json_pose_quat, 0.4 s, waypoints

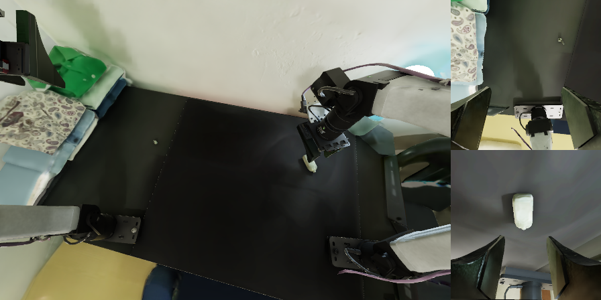R 258 -246 64, 0 1 -100, 37 -93 -1, 52. L 278 409 313, 44 -1 -90, -2 -100 0, 87. Camera 48 1 571, 38 6 -92, 9 -100 -3
{"right": {"position": [0.258, -0.246, 0.064], "rotation": [0.005, -0.982, -0.187, 0.001], "gripper": 0.052}, "left": {"position": [0.278, 0.409, 0.313], "rotation": [0.001, 0.974, -0.008, 0.226], "gripper": 0.087}}

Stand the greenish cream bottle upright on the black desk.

{"right": {"position": [0.254, -0.244, 0.039], "rotation": [0.003, -0.980, -0.197, 0.006]}}
